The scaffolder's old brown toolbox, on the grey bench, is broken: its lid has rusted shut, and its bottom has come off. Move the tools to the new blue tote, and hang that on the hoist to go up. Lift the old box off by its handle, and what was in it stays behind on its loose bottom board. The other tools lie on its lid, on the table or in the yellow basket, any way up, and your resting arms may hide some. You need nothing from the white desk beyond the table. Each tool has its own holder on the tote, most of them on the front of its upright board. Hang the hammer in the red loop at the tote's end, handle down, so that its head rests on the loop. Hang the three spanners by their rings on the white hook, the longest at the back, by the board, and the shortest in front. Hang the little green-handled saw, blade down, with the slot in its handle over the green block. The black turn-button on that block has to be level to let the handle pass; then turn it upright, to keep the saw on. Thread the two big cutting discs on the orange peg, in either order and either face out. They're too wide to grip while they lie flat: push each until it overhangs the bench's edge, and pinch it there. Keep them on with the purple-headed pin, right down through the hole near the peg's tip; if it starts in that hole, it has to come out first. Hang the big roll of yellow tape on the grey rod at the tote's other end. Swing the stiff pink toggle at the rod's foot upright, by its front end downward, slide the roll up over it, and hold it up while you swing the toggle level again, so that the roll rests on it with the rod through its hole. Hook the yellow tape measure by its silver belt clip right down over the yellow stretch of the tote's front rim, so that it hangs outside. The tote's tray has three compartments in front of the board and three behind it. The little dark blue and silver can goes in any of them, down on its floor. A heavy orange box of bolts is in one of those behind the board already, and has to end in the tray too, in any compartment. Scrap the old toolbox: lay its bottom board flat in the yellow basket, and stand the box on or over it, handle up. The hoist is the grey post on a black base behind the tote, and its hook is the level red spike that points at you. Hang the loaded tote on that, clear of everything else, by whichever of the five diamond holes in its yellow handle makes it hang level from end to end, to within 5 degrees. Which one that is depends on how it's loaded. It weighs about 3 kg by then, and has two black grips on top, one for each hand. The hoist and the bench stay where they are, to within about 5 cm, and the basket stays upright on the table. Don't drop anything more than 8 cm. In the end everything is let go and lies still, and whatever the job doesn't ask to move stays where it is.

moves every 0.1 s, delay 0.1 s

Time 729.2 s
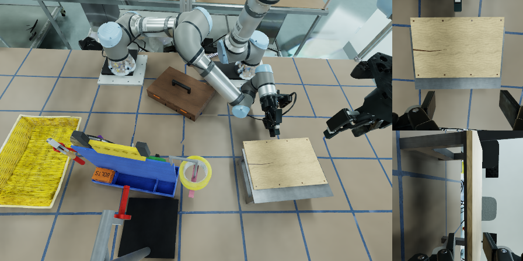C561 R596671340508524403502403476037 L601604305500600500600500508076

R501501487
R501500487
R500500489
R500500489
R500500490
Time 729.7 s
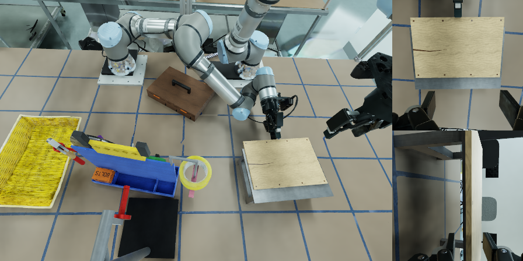C561 R597672337508524403502403476037 L601604305500600500600500508076

R500500491
R500500492
R500500492
R500500493
R500500494
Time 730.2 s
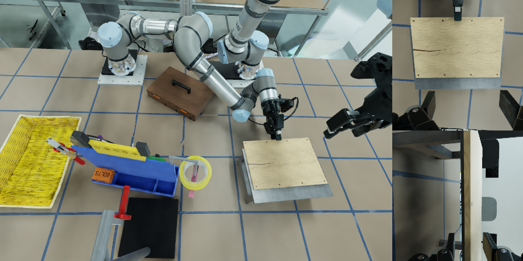C561 R597672334508524403502403476037 L601604305500600500600500508076

R500500495
R500500495
R500500495
R500499495
R500499495
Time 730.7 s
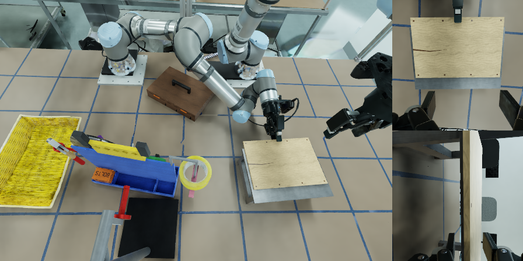C561 R597672333508524403502403476037 L601604305500600500600500508076

R500499495
R500500494
R500500494
R500500494
R500500495
